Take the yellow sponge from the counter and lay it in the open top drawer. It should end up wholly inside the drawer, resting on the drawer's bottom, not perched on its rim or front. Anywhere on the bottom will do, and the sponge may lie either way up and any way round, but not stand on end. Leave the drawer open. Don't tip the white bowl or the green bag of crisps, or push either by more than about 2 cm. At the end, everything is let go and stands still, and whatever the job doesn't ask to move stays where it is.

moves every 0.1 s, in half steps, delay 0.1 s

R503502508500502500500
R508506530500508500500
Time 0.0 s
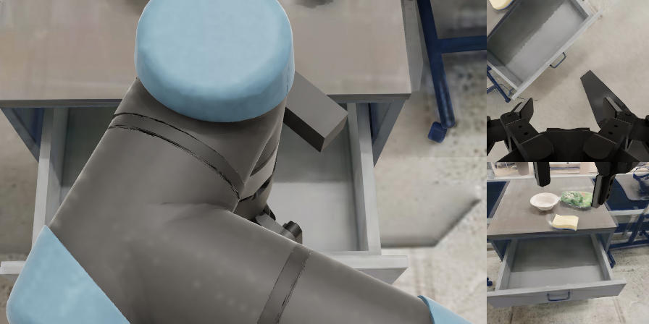C569 R495648295498600500574501433085

R518516565500518500500
R527530606500530500500
R536550650500542500500
R538574688498552498500
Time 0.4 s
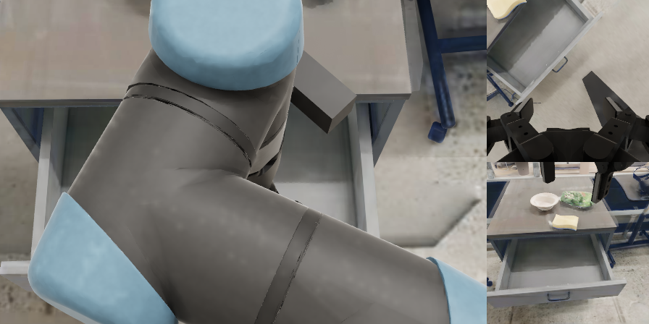C569 R497649302499600500569501428085

R538602718498560498500
R534634740498568498500
R522614689500554500500
R515638691500556500500
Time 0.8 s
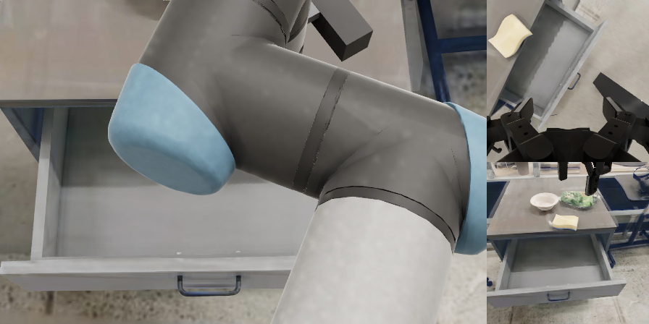C569 R503662330499600500547500412085

R505662692500558500500
R502634650500546500500
R494660655500548498500
R486678651498550498500
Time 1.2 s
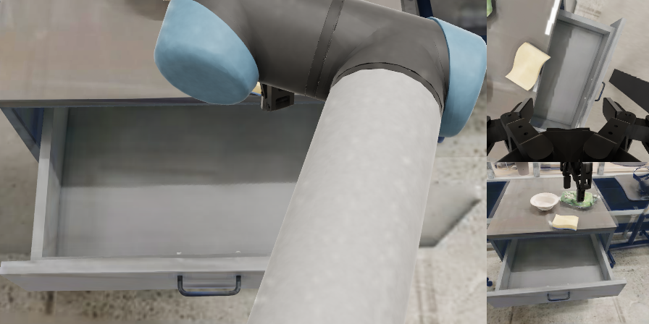C569 R504676348499600500530500405085

R480694648498552498500
R475698636498550500500
R473678612500544500500
R477640582500534500500
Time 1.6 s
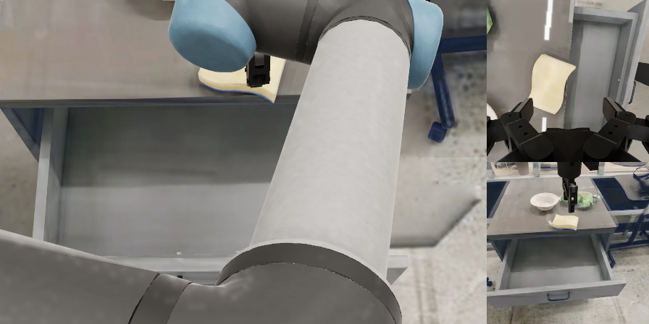C569 R502700368500600500507500400085

R483594551500522500500
R490558527500514500500
R493532513500506500500
R496516504
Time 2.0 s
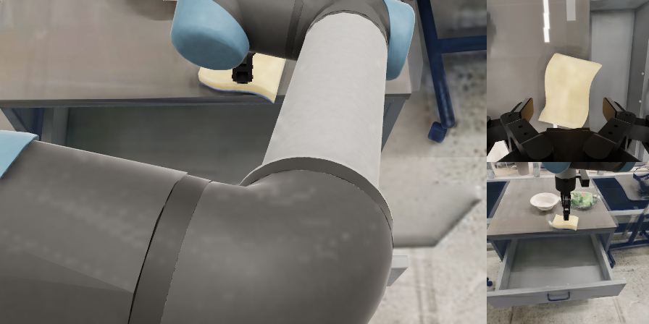C569 R500711374500600500498500400085

R496510502
R498506500
R498504500
hold
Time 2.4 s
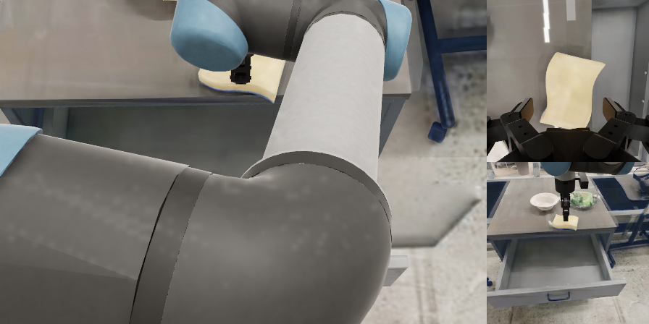C569 R500712374500600500497500400085

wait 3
R502510496
R506522494
R505530492
R505538492
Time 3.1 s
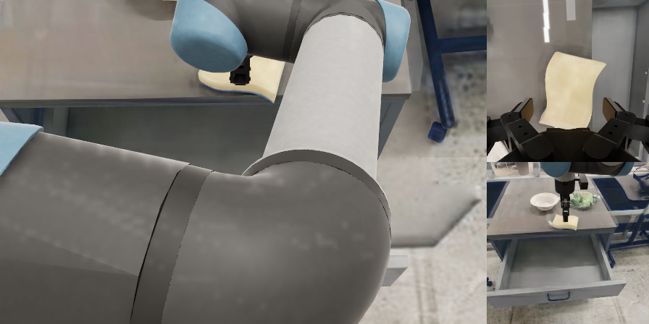C569 R500714374500600500497500400085

R505542492
R504544494
R504544496
R504534496
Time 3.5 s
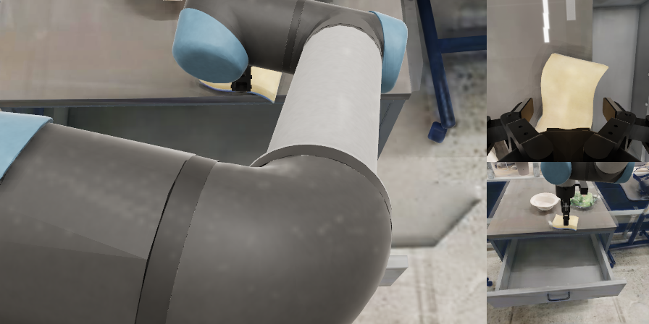C569 R500718374500600500497500400085

R502530496498498500490
R502528496498498500490
R502522496498498500490
R502518496
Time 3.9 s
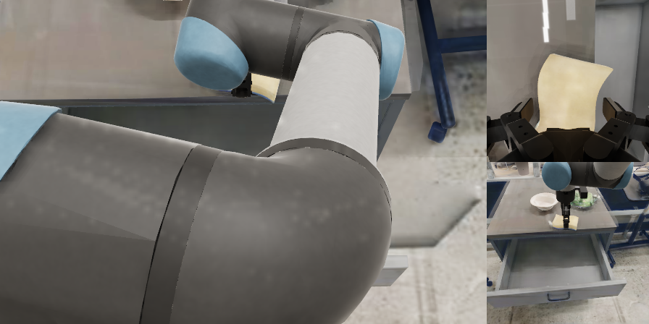C569 R500721374500600500498500400081

R502512496500500500460
R502508496500500500460
R502504496500500500460
R502490498500500500460
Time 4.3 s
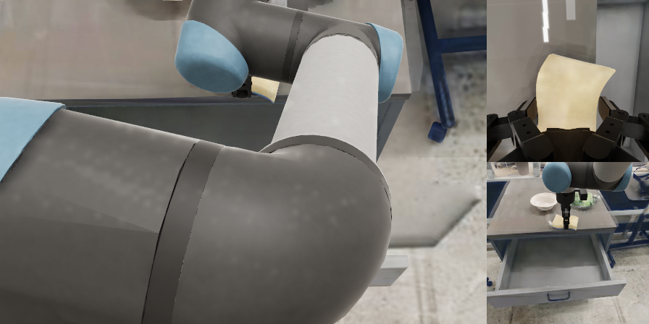C569 R500723374500600500498500400065

R502478498500500500460
R502466498500500500460
R502456498500500500460
R502450500500500500460
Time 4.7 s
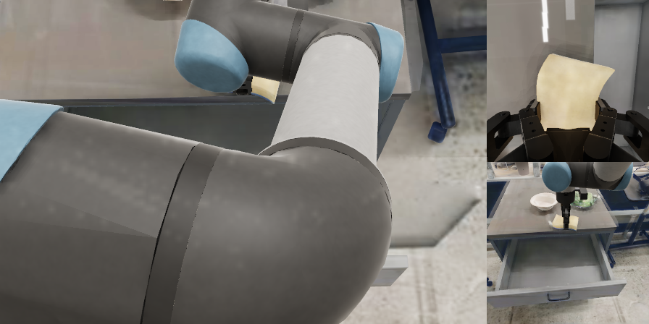C569 R500721373500600500498500400058

R502458502
R502468502
R502478504
R502484504
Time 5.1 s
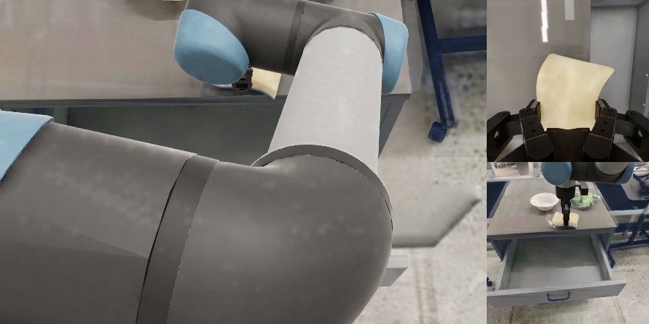C569 R500718373500600499498499400058

R502488504
R502490504
R502490504
R502494502
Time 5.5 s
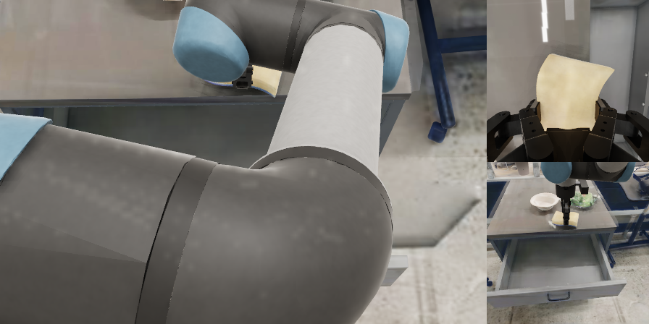C569 R500716373500600499498499400058

R502496502
hold
hold
hold
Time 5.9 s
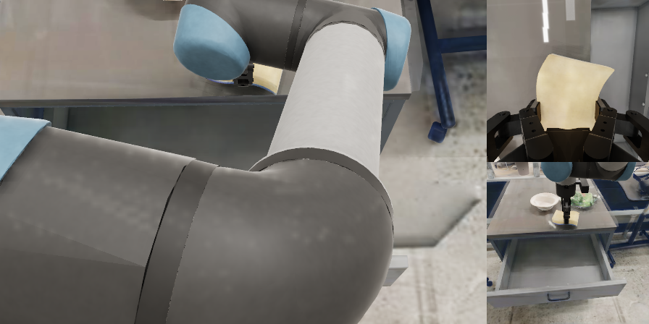C569 R500716373500600500498500400057

hold
R501502488
R505498458
R510496411
R513494361
R510496317
R506500289
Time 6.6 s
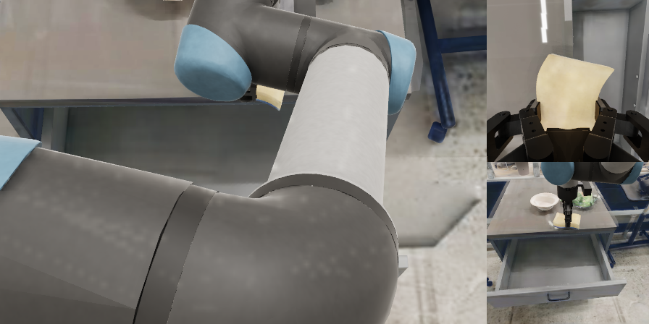C569 R502715365500600500498500400057

R499504280
R495508296
R491510336
R493510388
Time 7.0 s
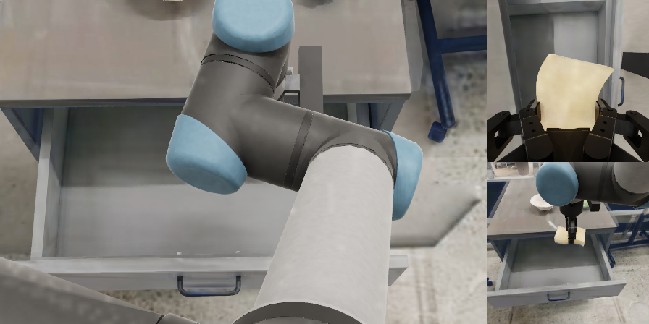C569 R502715337500600500498500400057

R494508432
R496506464
R497504482
R497502490
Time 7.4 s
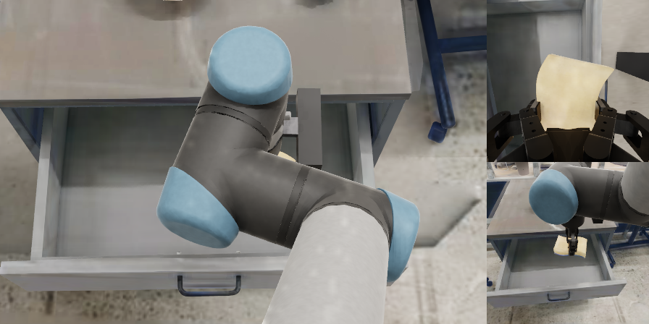C569 R501715329500600500498500400057

R498502494
hold
hold
hold
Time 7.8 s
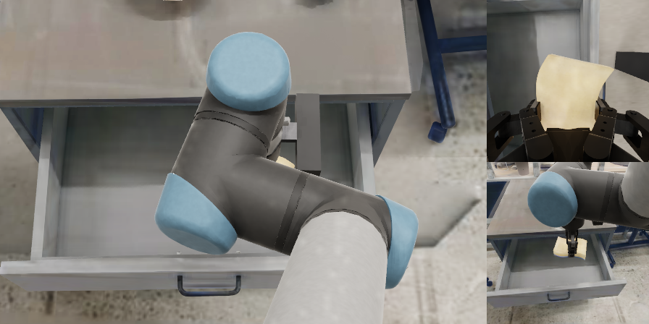C569 R501716328500600500498500400057

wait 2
R503512510
R506544526
R509592546
R510648563
R511704573
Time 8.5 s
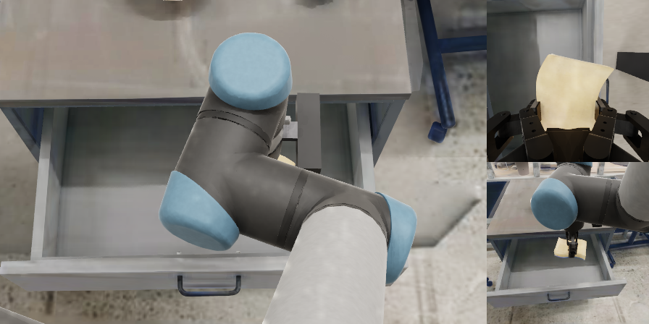C569 R502722332500600500498500400057

R505748570
R501704550
R496716534
R489714519
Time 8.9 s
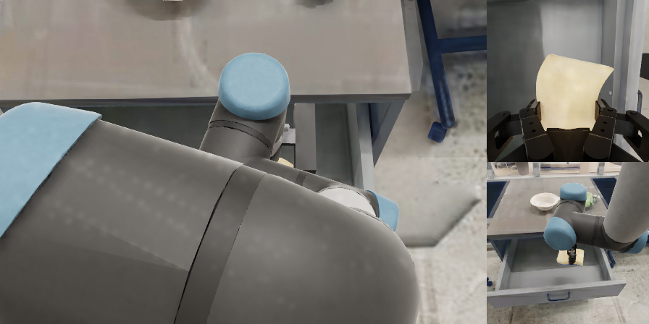C569 R503748340500600500498500400057

R486708507
R486674499
R490622495
R492574495
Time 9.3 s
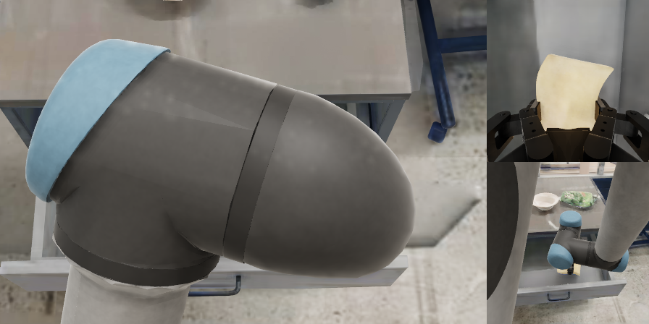C569 R502771341500600500498500400057

R496540496
R498520498
R498510498
R498506500
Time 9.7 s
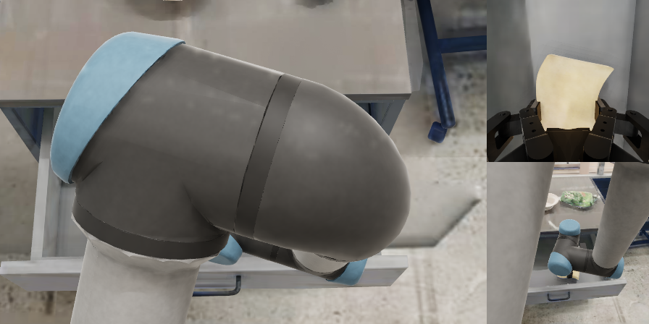C569 R501776341500600500498500400057

hold
hold
hold
hold
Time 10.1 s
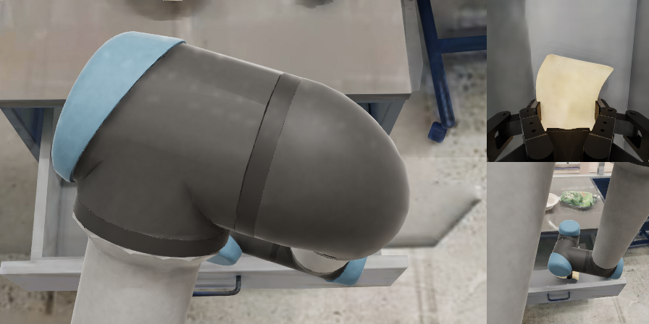C569 R501776341500600500498500400057

R500508500
R500516500
R500524500
R500528500
R500524500
R500518500
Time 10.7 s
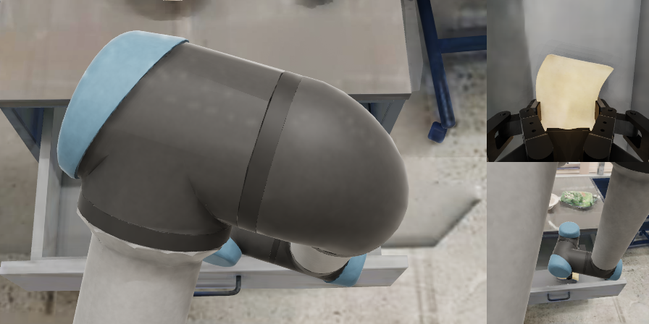C569 R501779341500600500498500400057

R502512500
R502508500500500500528
R502506500500500500528
R502504500500500500528
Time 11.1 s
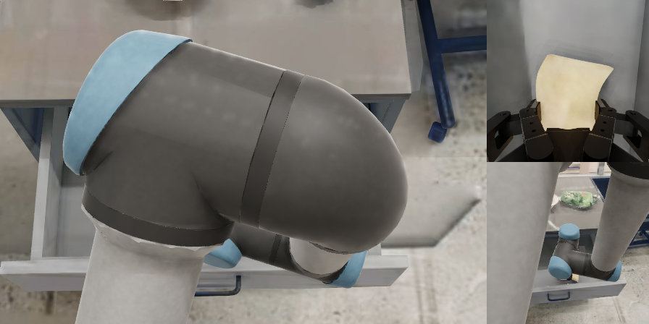C569 R501781341500600500498500400057

R500500500500500500528
R500488500500500500525
R500474500500500500512
R502462500
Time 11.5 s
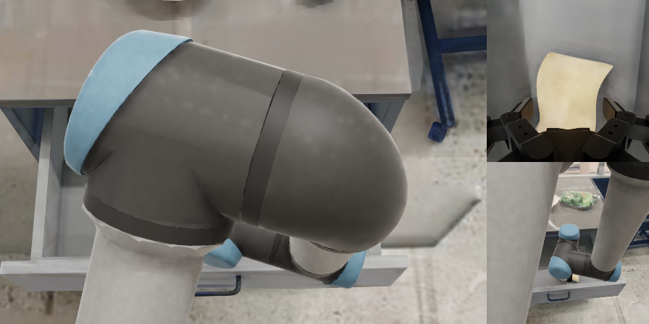C569 R501781341500600500498500400085

R502454500
R500452498
R500462498
R500474498
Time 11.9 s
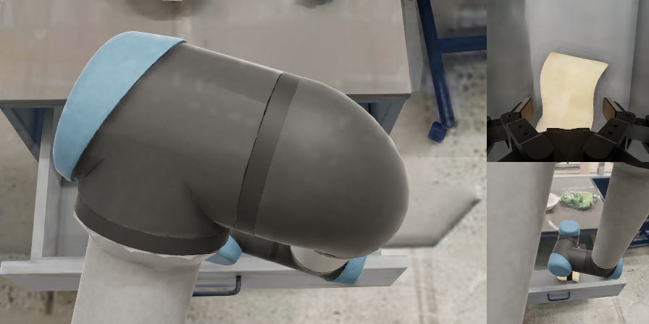C569 R501776341500600500498500400085

R502484500
R502490500
R502492500
R500494500
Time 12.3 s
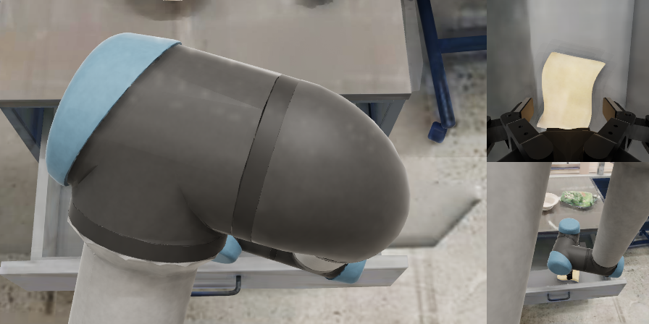C569 R501774341500600500498500400085

R500496498
R500498498
R500498500
R500500500
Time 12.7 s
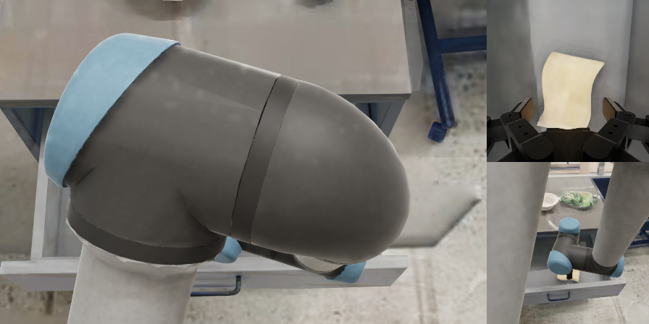C569 R501773340500600500498500400085

R502486502
R506448504
R510394503
R512334497
R511282485
R508250465
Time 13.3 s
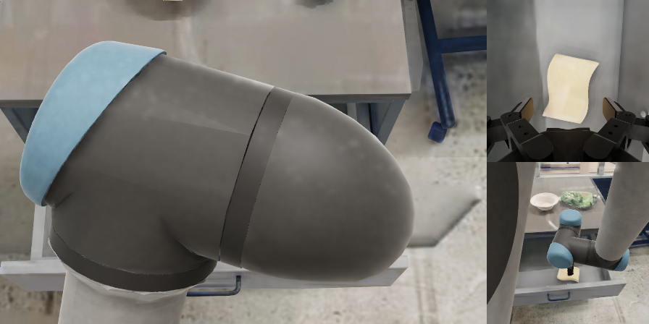C569 R502762341500600500498500400085

R504300466
R499302450
R492316438
R490330433
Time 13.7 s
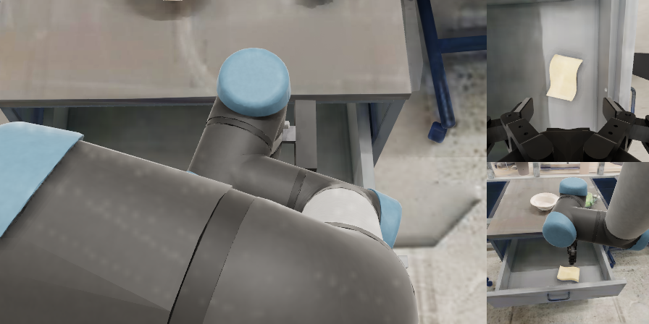C569 R503733336500600500498500400085

R490362441
R491406456
R494446472
R497472486
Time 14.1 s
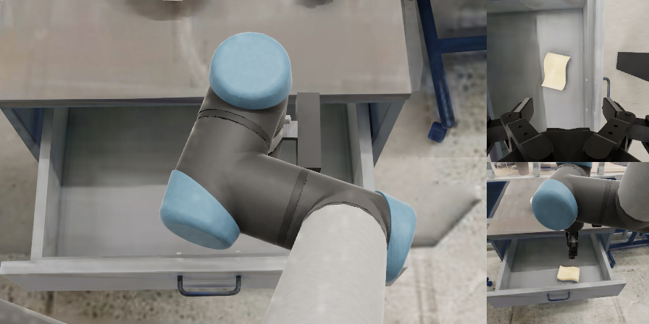C569 R502718330500600500498500400085

R497488492
R500496496
hold
hold
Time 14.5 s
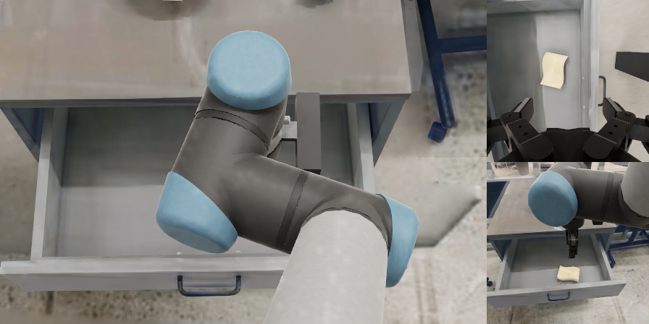C569 R501716329500600500498500400085

hold
hold
hold
hold
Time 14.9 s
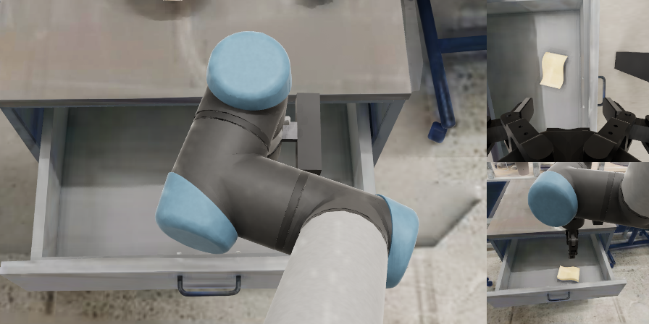C569 R501716329500600500498500400085

hold
hold
hold
hold
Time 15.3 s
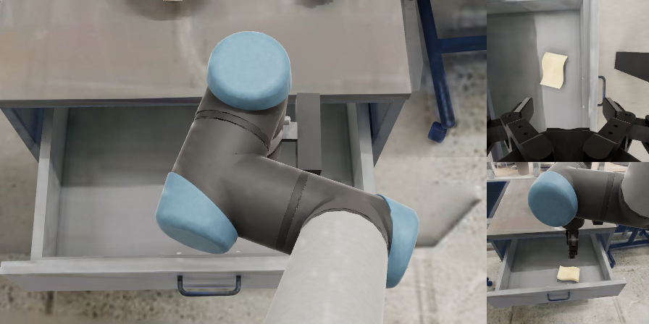C569 R501716329500600500498500400085

hold
hold
hold
hold
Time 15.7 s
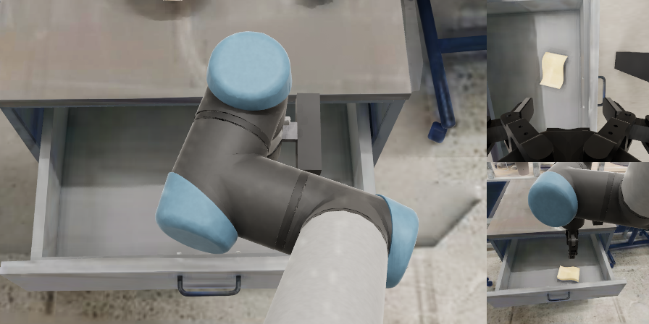C569 R501716329500600500498500400085

done
